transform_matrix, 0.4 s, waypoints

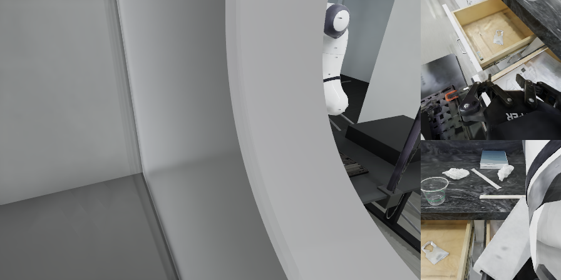R 332 61 -12, 28 52 -81, 89 -46 1, 70. Camera 842 876 685, -30 -82 -49, -94 35 0
matrix: 0.369 0.887 0.277 0.332 0.720 -0.461 0.518 0.061 0.588 0.008 -0.809 -0.012; gripper: 0.070

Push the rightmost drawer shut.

matrix: 0.338 0.902 0.269 0.258 0.713 -0.432 0.552 -0.092 0.614 0.006 -0.789 -0.005
